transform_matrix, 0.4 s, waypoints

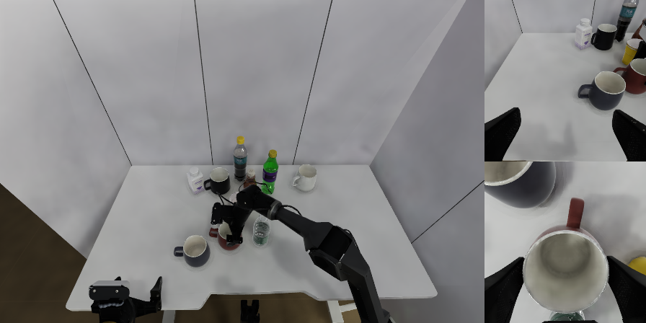R 313 78 73, 0 29 -96, 100 -2 -1, 87. L 112 308 196, 86 -2 -52, -3 -100 0, 100. Camera -96 57 845, 70 -3 -71, -3 -100 1
right matrix: 0.019 1.000 -0.002 0.313 0.958 -0.017 0.287 0.078 0.286 -0.007 -0.958 0.073; gripper: 0.087
left matrix: 0.517 -0.025 0.856 0.112 -0.013 -1.000 -0.021 0.308 0.856 0.000 -0.517 0.196; gripper: 0.100

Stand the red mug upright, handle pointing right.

right matrix: 0.018 0.999 0.027 0.312 0.949 -0.026 0.316 0.078 0.316 0.020 -0.949 0.103; gripper: 0.046
left matrix: 0.517 -0.025 0.856 0.112 -0.013 -1.000 -0.022 0.308 0.856 0.000 -0.517 0.196
